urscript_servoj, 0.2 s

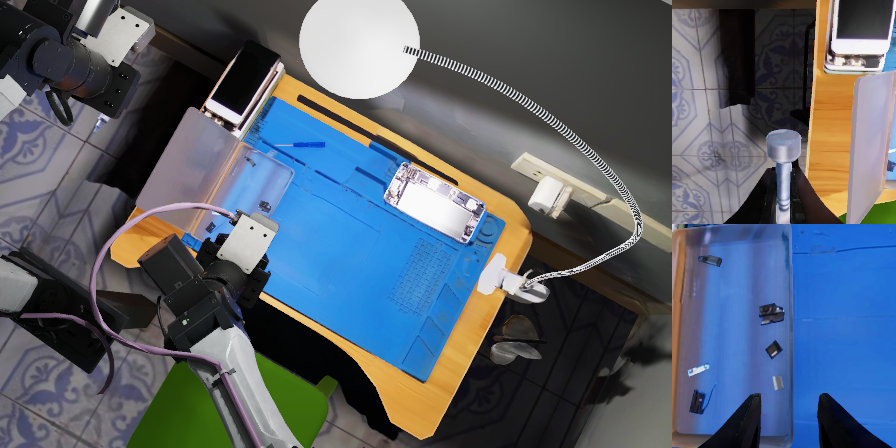R joints 70 119 83 -32 30 61, 240 98 67, 58 14 -80, 8 -99 -12, 28. L joints 5 91 85 -74 -1 1, 317 340 195, 18 4 -98, 8 -100 -3, 6. Camera 226 -69 975, 13 8 -99, 55 -83 0
servoj([1.2157, 2.0768, 1.4530, -0.5546, 0.5172, 1.0708]) # right
rq_move(175) # right
servoj([0.0806, 1.5851, 1.4826, -1.2844, -0.0246, 0.0109]) # left
rq_move(238) # left

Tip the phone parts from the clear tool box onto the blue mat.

servoj([1.2229, 2.0940, 1.4383, -0.5375, 0.5501, 1.0752]) # right
servoj([0.0862, 1.5784, 1.4883, -1.2779, 0.0005, 0.0206]) # left
rq_move(255) # left
